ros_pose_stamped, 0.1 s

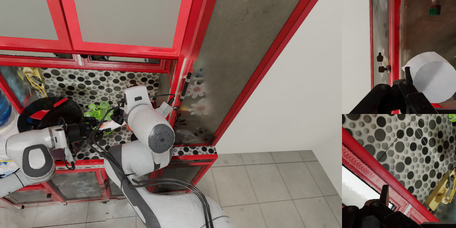R 508 14 524, 82 30 -50, -57 58 -58, 87. L 508 83 336, 37 -91 -19, 92 38 -1, 43. Camera -2 -12 1095, 59 -21 -78, -13 -98 17
right_pose: {position: {x: 0.5077, y: 0.0138, z: 0.5236}, orientation: {x: -0.447, y: 0.740, z: -0.096, w: 0.493}}
right_gripper: {position: 0.0872}
left_pose: {position: {x: 0.5078, y: 0.0834, z: 0.3357}, orientation: {x: 0.426, y: 0.643, z: -0.356, w: 0.527}}
left_gripper: {position: 0.0432}

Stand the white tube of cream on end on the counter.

right_pose: {position: {x: 0.4798, y: 0.0053, z: 0.4918}, orientation: {x: -0.566, y: 0.670, z: -0.120, w: 0.465}}
right_gripper: {position: 0.0876}
left_gripper: {position: 0.0043}
